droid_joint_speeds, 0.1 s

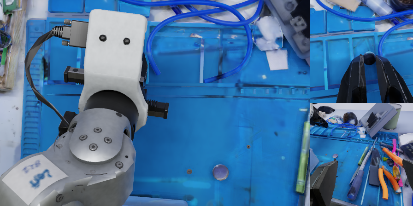R joints 43 -7 -21 -36 22 4 40, 168 -209 134, 92 27 -28, 26 -96 -4, 80. L joints -60 15 -34 39 -63 45 37, 410 42 40, 62 -8 -78, -11 -99 1, 14. Camera 352 4 497, 1 2 -100, 3 -100 -2

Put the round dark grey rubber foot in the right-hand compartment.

[0.00, 0.00, 0.00, 0.00, 0.00, 0.00, 0.00, 0.00, -0.27, -0.16, -0.09, 0.65, 0.16, -0.19, -0.36, 1.00]
